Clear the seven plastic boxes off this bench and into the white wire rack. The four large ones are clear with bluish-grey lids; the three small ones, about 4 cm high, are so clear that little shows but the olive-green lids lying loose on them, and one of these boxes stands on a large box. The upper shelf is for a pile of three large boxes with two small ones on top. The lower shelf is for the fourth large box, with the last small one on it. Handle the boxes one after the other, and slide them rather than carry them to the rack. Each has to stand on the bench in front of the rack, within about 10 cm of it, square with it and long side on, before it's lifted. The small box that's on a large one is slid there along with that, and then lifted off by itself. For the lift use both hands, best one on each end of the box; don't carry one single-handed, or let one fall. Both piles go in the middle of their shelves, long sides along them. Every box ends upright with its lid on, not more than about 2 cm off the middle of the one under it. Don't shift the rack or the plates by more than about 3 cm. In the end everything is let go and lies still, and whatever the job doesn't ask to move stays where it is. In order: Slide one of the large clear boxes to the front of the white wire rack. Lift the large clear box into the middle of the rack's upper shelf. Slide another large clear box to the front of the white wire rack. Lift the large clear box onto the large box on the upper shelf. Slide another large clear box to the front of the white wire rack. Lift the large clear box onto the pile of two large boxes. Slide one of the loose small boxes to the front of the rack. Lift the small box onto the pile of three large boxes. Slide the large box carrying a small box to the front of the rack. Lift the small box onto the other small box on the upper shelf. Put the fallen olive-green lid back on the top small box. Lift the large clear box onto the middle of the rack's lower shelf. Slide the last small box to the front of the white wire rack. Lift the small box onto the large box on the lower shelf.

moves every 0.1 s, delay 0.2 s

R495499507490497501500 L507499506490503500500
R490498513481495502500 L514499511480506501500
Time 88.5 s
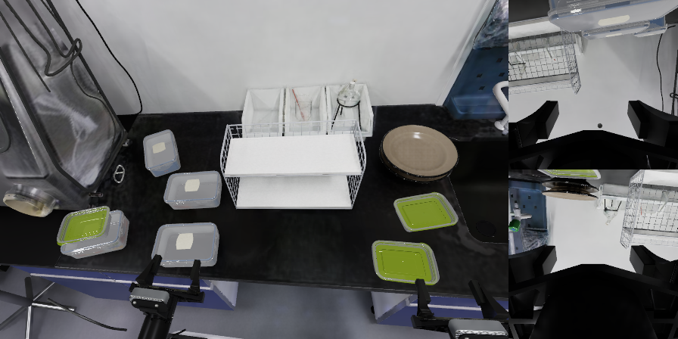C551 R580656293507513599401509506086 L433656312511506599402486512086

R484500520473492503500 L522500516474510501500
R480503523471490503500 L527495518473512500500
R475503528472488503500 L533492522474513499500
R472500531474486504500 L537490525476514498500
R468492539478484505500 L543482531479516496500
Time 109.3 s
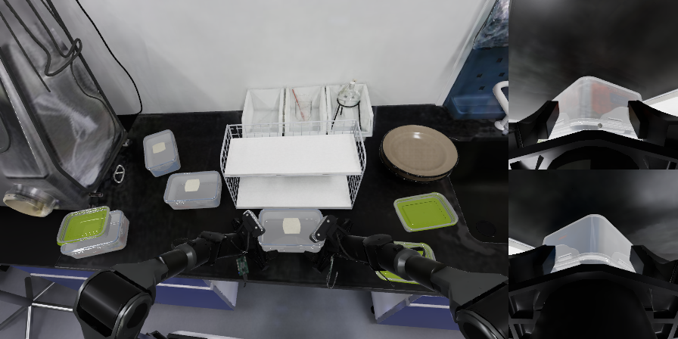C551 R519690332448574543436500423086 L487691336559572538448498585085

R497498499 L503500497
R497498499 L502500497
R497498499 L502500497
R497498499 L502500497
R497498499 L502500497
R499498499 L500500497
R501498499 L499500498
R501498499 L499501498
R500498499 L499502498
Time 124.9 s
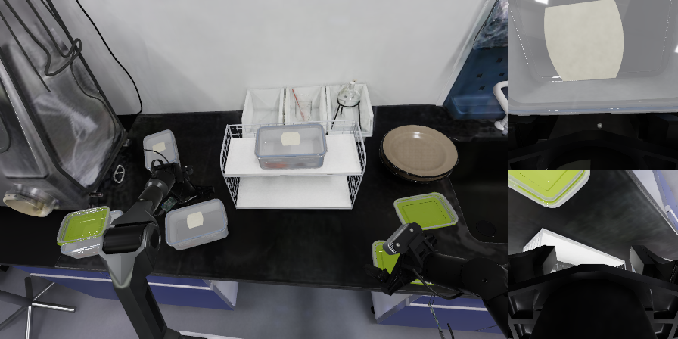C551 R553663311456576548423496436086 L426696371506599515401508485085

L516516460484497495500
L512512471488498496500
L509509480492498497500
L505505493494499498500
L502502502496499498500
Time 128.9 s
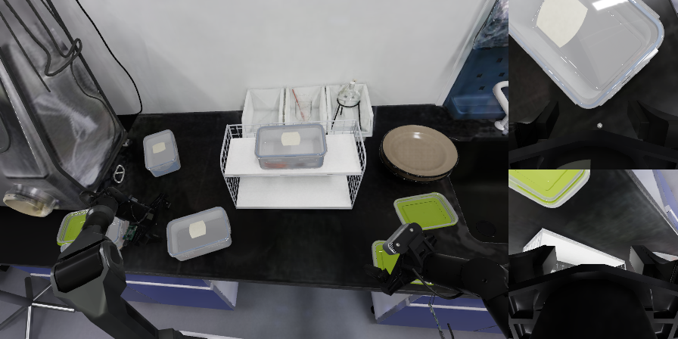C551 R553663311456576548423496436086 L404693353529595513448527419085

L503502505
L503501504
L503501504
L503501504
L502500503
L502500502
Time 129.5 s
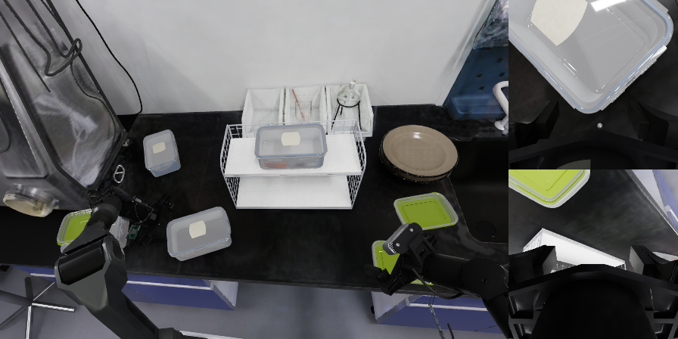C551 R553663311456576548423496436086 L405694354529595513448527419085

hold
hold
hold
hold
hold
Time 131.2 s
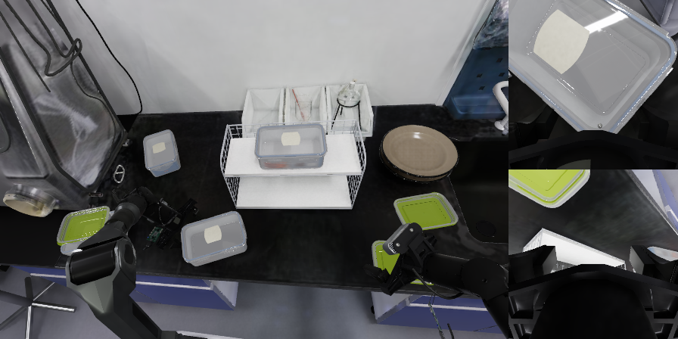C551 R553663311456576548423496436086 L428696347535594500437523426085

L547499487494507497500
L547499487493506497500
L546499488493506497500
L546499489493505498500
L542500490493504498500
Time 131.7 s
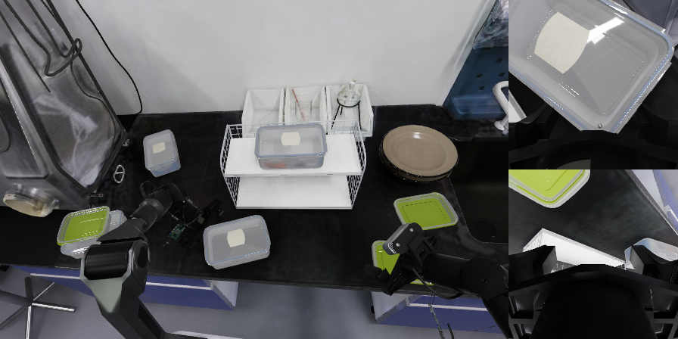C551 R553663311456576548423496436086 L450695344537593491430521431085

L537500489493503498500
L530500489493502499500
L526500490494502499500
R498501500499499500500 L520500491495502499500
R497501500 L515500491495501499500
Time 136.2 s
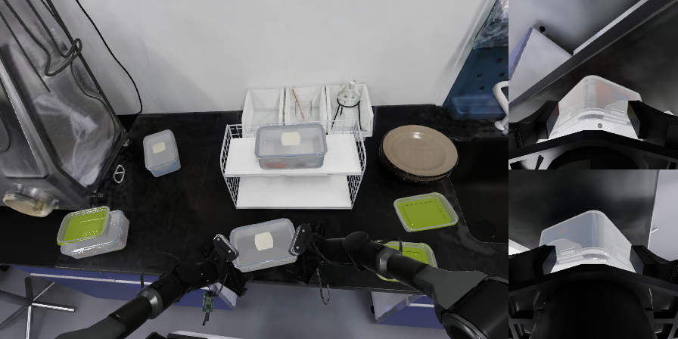C551 R502688324437572528460500408086 L467691319545578544431498573085

R487500489498494502500 L513493493500506497500
R484498484498492503500 L515492492500508497500
R492499487498494503500 L524491495500511495500
R499500490498496503500 L533490497500514494500
R508501492498498503500 L545487501502518491500
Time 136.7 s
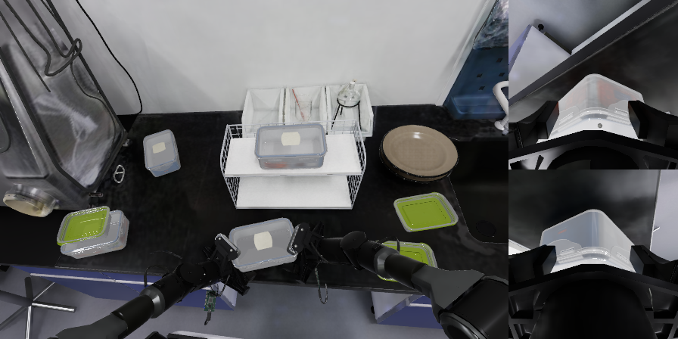C551 R502688325437572528459499409086 L468691320544578544430499572085

R514501493498499502500 L554484502503520489500
R516501493498500502500 L558481503504522487500
R516501494497500503500 L561478503504522486500
R516501494498500503500 L561475502504523486500
R516501495498500503500 L562473501504523485500
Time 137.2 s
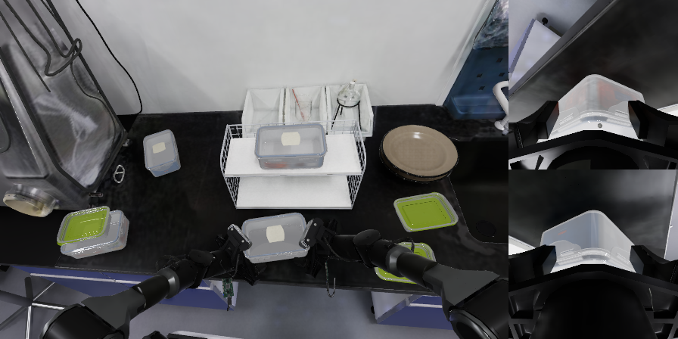C551 R514688329441572535448499414086 L480691329552575541439500579085

R512501493498499503500 L559471498504522485500
R509500493498499503500 L557470496504521485500
R504500492498497503500 L552469492504520486500
R501500492498497503500 L549468489504520486500
R499501493498497502500 L536476491503515490500
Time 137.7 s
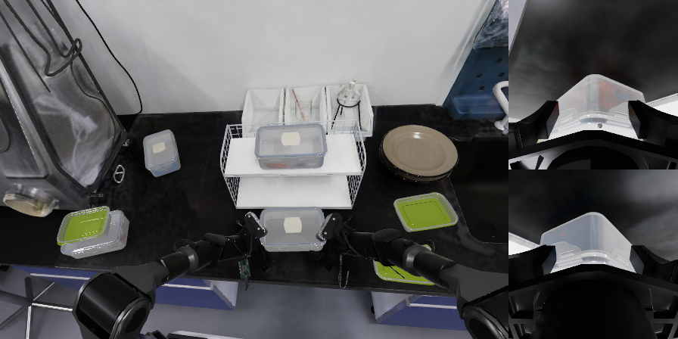C551 R524689333444573540441499420086 L490691335558572537447500585085

R499503494499498501500 L525484493503510493500
R501504496499499500500 L516490495502507496500
R504505499500501498500 L509496498502503499500
R503505498 L509492496501503497500
R503505498 L509486496502504496500
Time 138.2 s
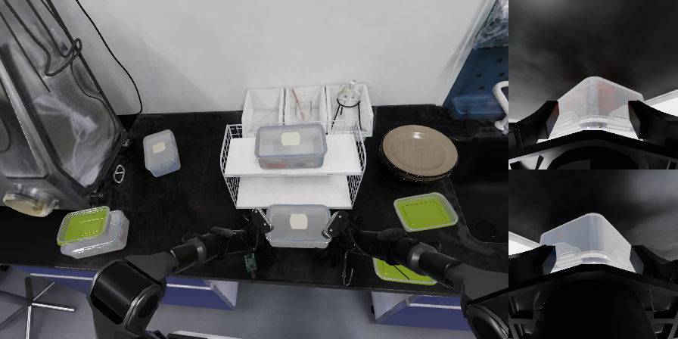C551 R526689334446573541438499421086 L492694338558573536449498586085

R503505498 L511481495502504494500
R503505497 L512480495502504494500
R503505497 L512481495502504494500
R503505497 L512481495502504494500
R502504498 L511482494502504494500
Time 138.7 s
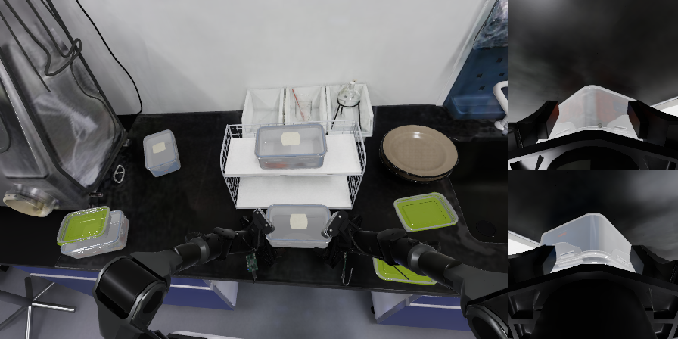C551 R526689334446573542438499421086 L492695338556574536448497586085

R501503499 L509485495502503495500
R501502499 L506491496501503497500
L504496497
L502498498
L502499498
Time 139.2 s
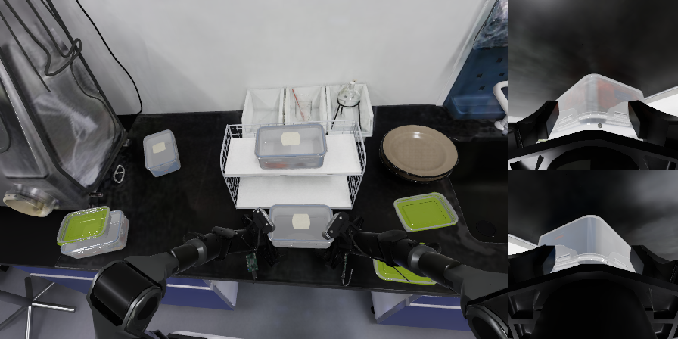C551 R527690333447574542437500422086 L494691337560571536450498587085

L502499499
L501499499
L501499499
R498500499
R498500499
hold
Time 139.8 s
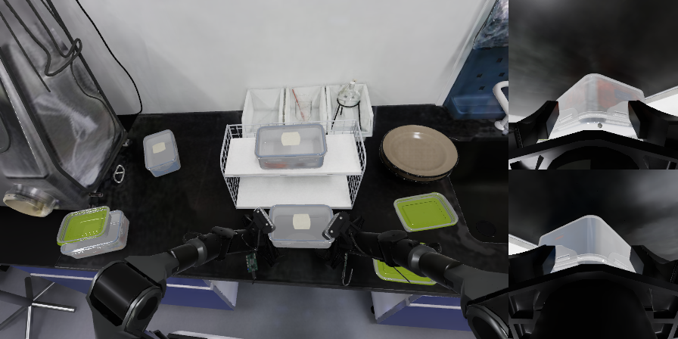C551 R527690333448574542437500422086 L494691337561571535451499587085

R499491500500500500500 L499491501501499500500
R501483501500502500500 L498483503501497500500
R502472503501503501500 L496474505502495499500
R502462506504504502500 L495468509502493498500
R501450509506505505500 L494460510502492495500
R502444510506506507500 L494453511503491492500
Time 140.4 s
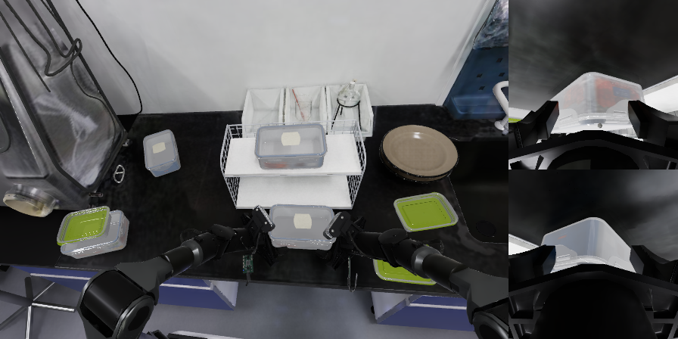C551 R528686332448575541436498423086 L494684336562569536451499587085

R502438510506506509500 L494448513503491490500
R502435511506506510500 L495444514503491489500
R502433512507506511500 L496443515502491488500
R502432513507506511500 L497442515502491488500
R502431514507506511500 L498441516502491487500
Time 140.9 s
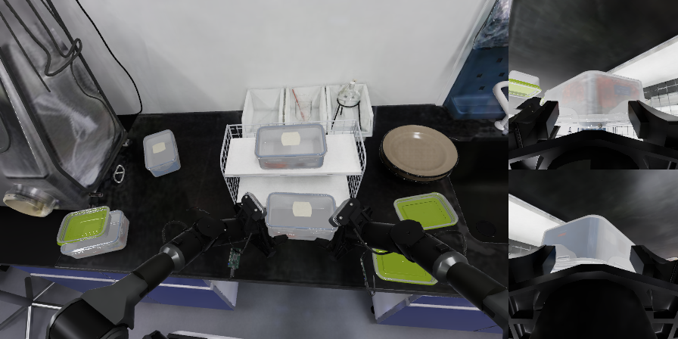C551 R527663333440565547433491426086 L494660337570559540447505585085

R502430514507506512500 L498440516501491486500
R501429513507505513500 L498439516501492486500
R501429512507505513500 L499438516501492485500
R500428511507505513500 L499438515502493485500
R500427510507505513500 L500437514501493484500
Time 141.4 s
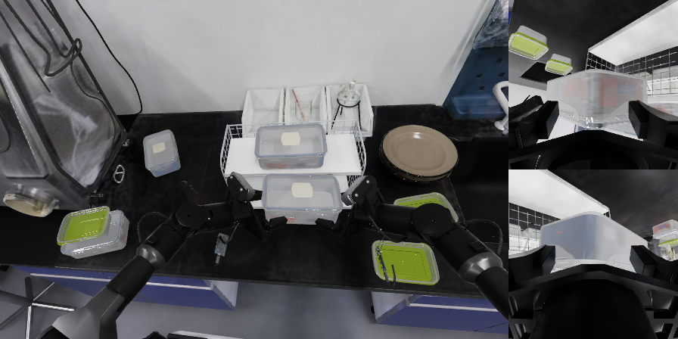C551 R527642334433555550434485427086 L494640337577549541447513584085

R499426509507504514500 L500436514501494484500
R499425508507504515500 L501435514501494483500
R498425509507503515500 L501435516501494483500
R497424511507503516500 L501435518500495482500
R495433521506502513500 L501443527500496486500
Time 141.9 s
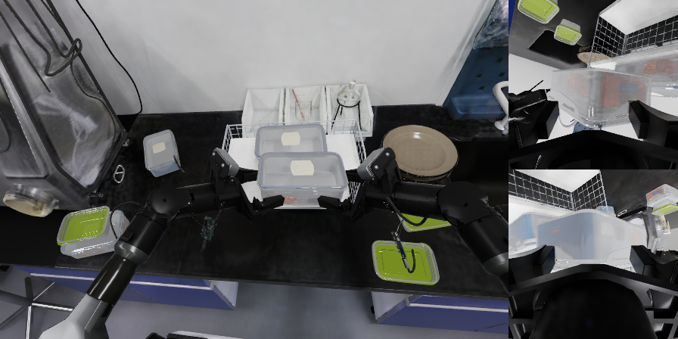C551 R527619335426545551436479426086 L494617338583537541450519584085

R494445531505500510500 L501455537500498489500
R493465540503500507500 L501475547499498494500
R493479544503500504500 L501490551499498497500
R493487546503500503500 L501498554499498498500
R493488547503500503500 L501500555500498498500
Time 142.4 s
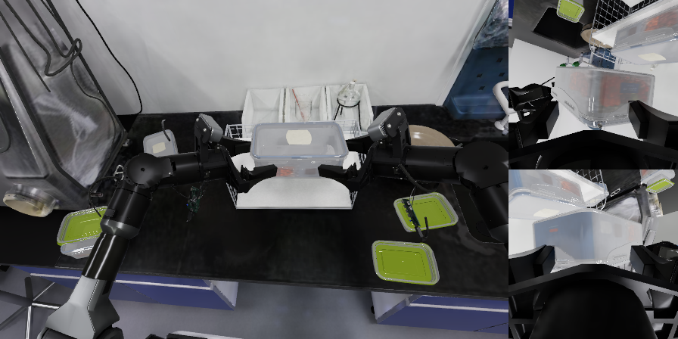C551 R526606346422542547441477423086 L492604348585536537454519587085

R494489546503501503500 L500501556500497498500
R495489545504502503500 L499500555501496498500
R496483532505503505500 L501495542501495496500
R496477519506504506500 L502489528502494493500
R497471511508505507500 L503486514501496492500
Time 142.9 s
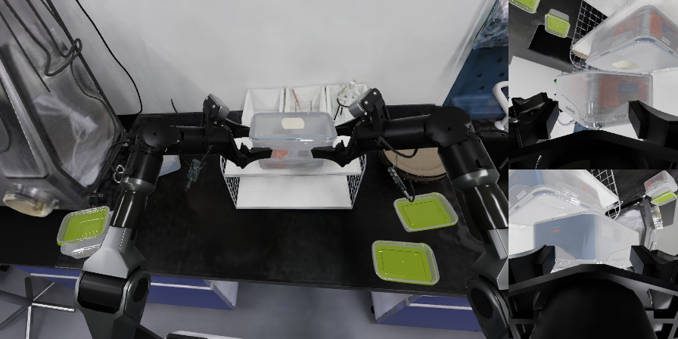C551 R525612361422548541444476421086 L490610364583544535454517587085

R498470506508505507500 L502484509502496492500
R498470505508504507500 L502484509502496492500
R498471505508504507500 L502485509502496492500
R498472505507504507500 L502486509502496492500
R499476505506504506500 L503488508502497494500
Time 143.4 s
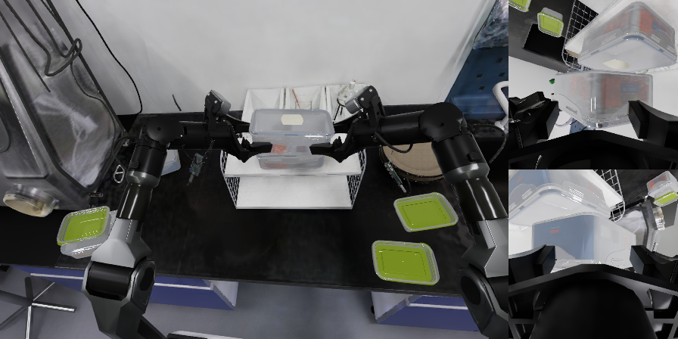C551 R525611362422547541444476421086 L490609365583543535454518587085

R499481505505504505500 L503490507502497495500
R499488503504503503500 L503494505502498497500
R499495502 L502497503
L502500502
R499505501
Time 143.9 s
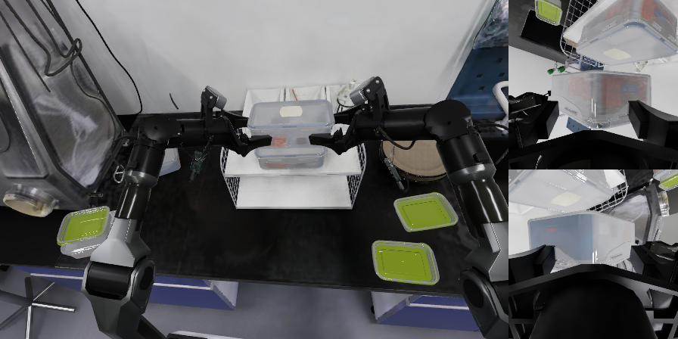C551 R525604363422540548442478422086 L490606367584538538452519586085

R499505500
R499505500
R499504500
R499502500
hold
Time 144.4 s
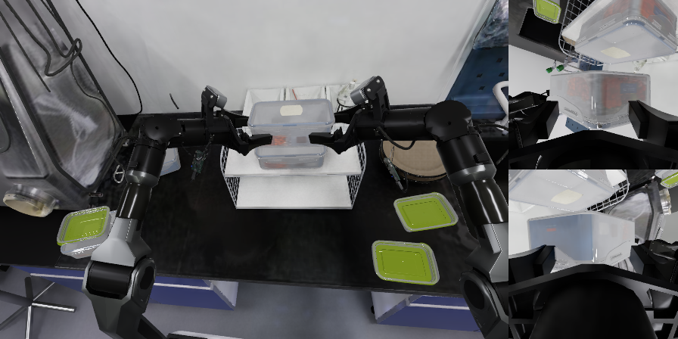C551 R525605363422540548441478422086 L491606368584538539452520585085

hold
R498508510 L500506509
R497514520501499500500 L500513519
R496521522 L500519520
R496524518500498501500 L500522517500501501500
R496521510 L500519508
R496520504499497501500 L500517502
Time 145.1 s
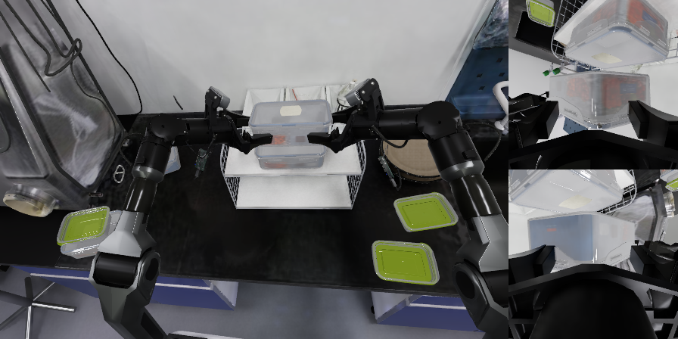C551 R525612369422540548441479422086 L490613374583540539451518586085

R496518500499497501500 L501515498500502499500
R496516498499497501500 L502512495
R497513496499497501500 L502507493500503499500
R497508495499497501500 L502505491499503500500
R499504498499499501500 L500502494499502500500
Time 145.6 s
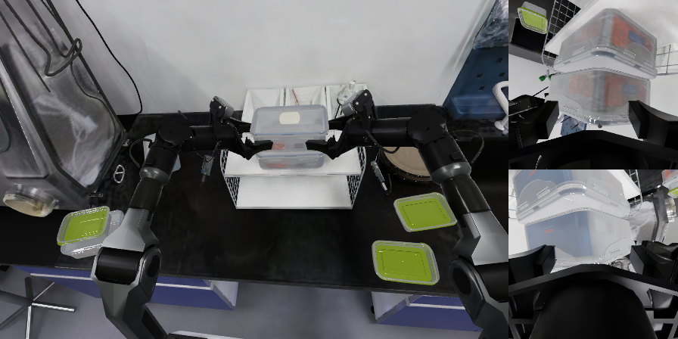C551 R524619371422541547442479421086 L490621376583540539451517586085

R502504501499501501500 L498502498499500499500
R506505505499503501500 L495504502499498499500
R510507508499505501500 L492506507500496500500
R509507506499504500500 L492505505499496500500
R509505504 L491503503499497500500
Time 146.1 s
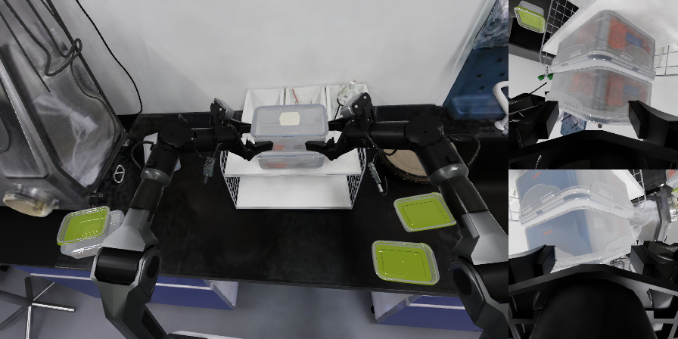C551 R524620372422539549441480422086 L490621377583538541450516585085

R509503502 L492502501
R508502500 L492501500
R508502500 L492501500
R509502500 L492500499
R507502500 L492500499
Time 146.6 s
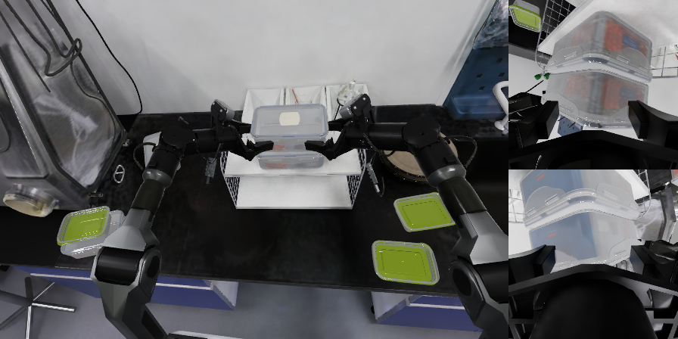C551 R525621373423539550440480423086 L490622378582538542449517585085

R506502500 L494499499
R505501500 L496500499
R503501499 L498501499
hold
hold
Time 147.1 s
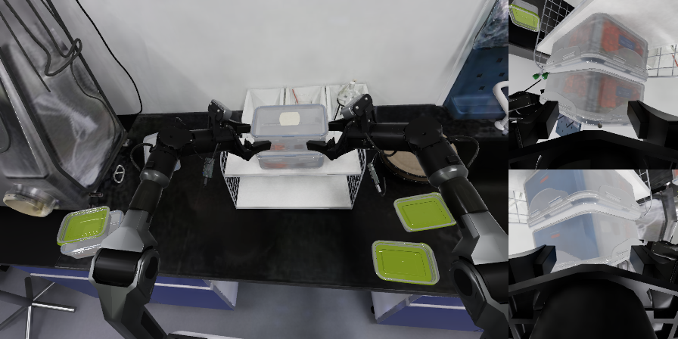C551 R526621373423539551439480423086 L488622378582538543448517584085

hold
hold
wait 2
R504501493499498501500 L496500493499502500500
R508501485498496501500 L493500486498504499500
R509500479498496501500 L493499479498505499500
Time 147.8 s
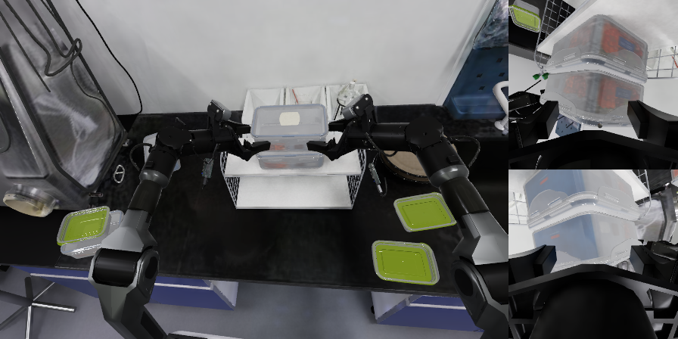C551 R526622372423540550439479423086 L488622377582539542449518584085

R507497475499496501500 L494498477499504498500
R503499468499496500500 L499499470499504498500
R501502463499497500500 L503501464499503499500
R508514454496499498500 L483501472501493505500
R516524449493502496500 L462500482503483512500
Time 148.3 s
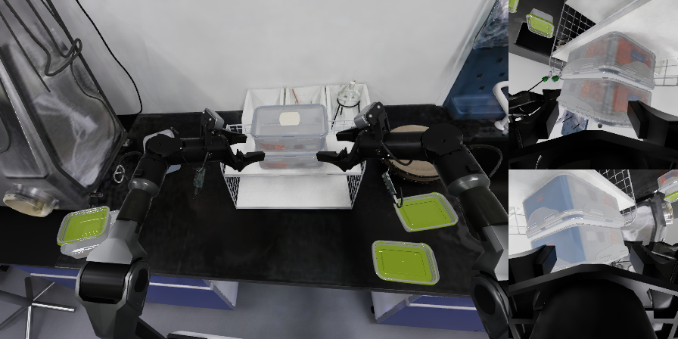C551 R530622358422543545442477422086 L484622365583540538451520585085

R524542449491505490500 L437508499502471518500
R528557451491507485500 L421519510500464521500
R530567452492507481500 L422541518496464523500
R531571453492506479500 L427557521494467524500
R532571453492504479500 L435566522493472525500
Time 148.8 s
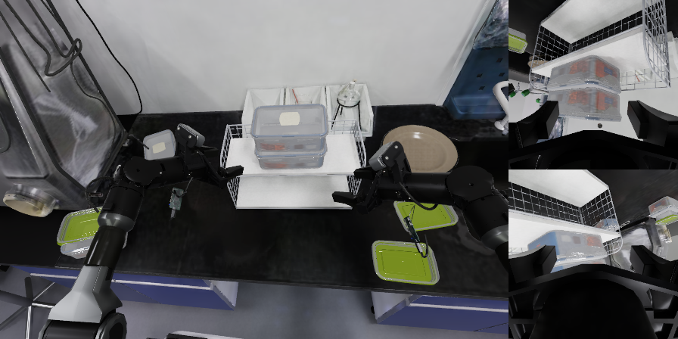C551 R539636337432557546433478429086 L463625361556555562424504564085

R533572452492503479500 L439568522494476525500
R530560457495502481500 L443565524495480526500
R527548462498501484500 L444566526496483526500
R520532473499502490500 L446560537499486526500
R515522481499503494500 L447552546502489525500
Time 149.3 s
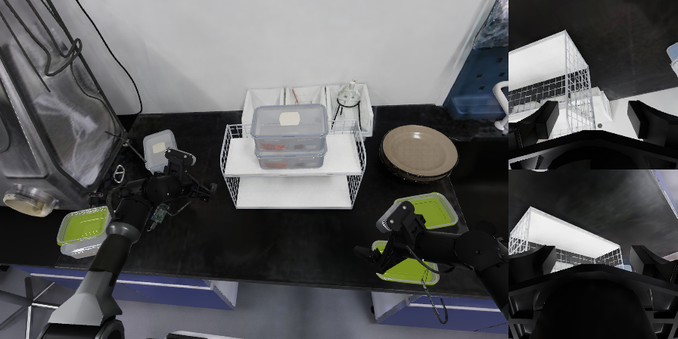C551 R549657316451574546426492434086 L439652365513575565408485536085

R509516491498502497500 L451536561508493524500
R506515498496501497500 L455524571512496522500
R504515502495500498500 L458512578515499520500
R504515503495500498500 L460506580517502518500
R504514503495499498500 L461504580517503516500
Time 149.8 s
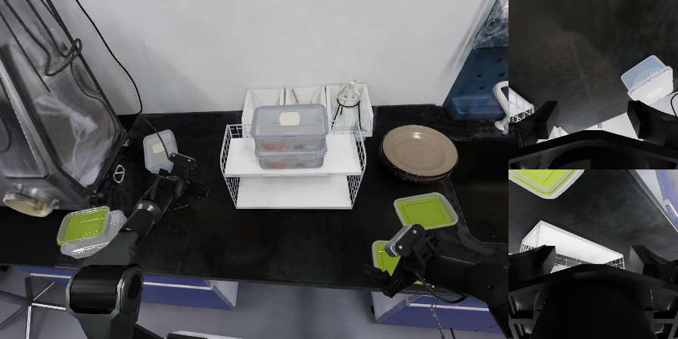C551 R552659310455574550424497436086 L419670388481571568411459519085

R503514503495499498500 L462502579517504514500
R502513503496499498500 L463499579516503511500
R502509502497499498500 L464494578516502509500
R501505501 L468489570516500507500
R500503500 L471485562516500506500
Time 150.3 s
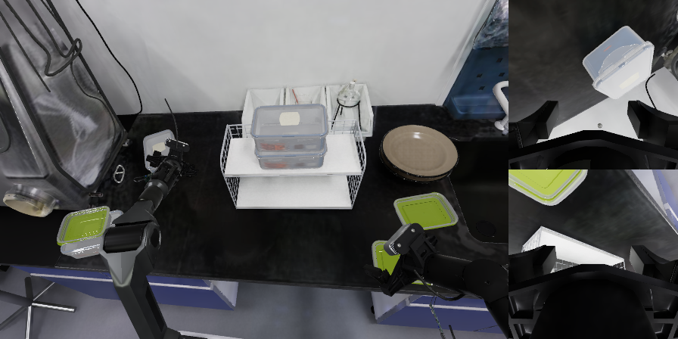C551 R553662311456576548423495436086 L403676415473557577414449508085

L478483547514500506500
L484481536512501505500
L493478522509502506500
L497475513507503507500
L499473508506504508500
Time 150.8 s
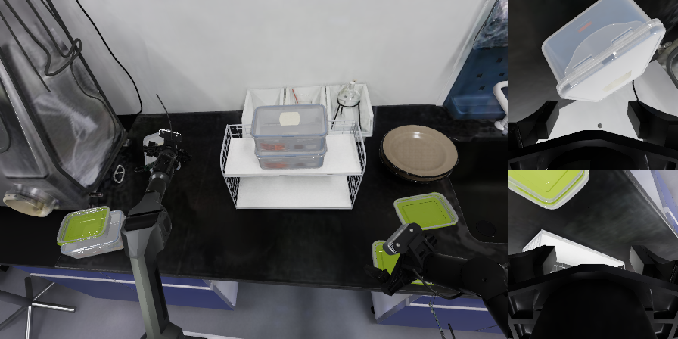C551 R553663311456577547424495436086 L393681432468548582413451495085

L500472507505504508500
L500472506505504508500
L500472506505504508500
L500476505504504507500
L501478504504504506500
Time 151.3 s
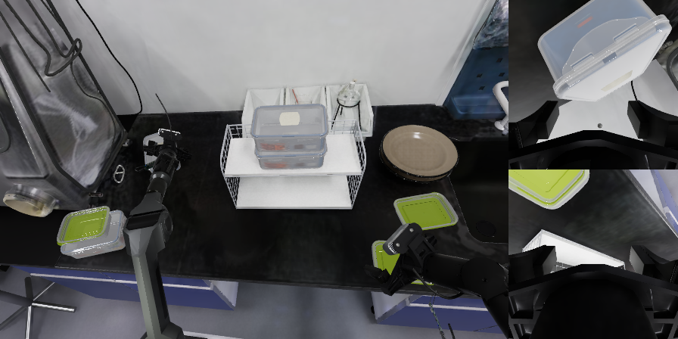C551 R553663311456577547424495436086 L393679433468546583414449495085

L501483503503503504500
L500490502502501502500
L500497500
hold
L500502499
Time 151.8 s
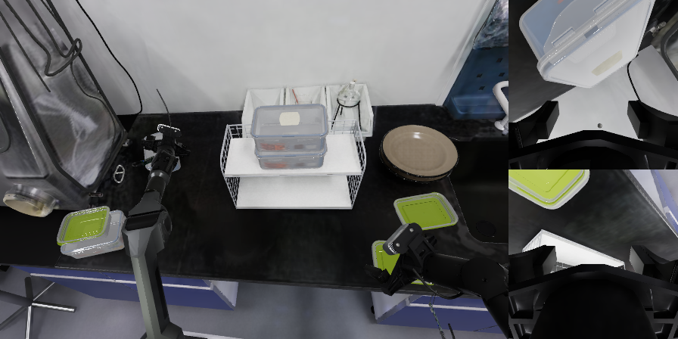C551 R553663311456577547424495436086 L393674435469542585417445496085

L500503499
L500503499
L500503499
L500502499
hold
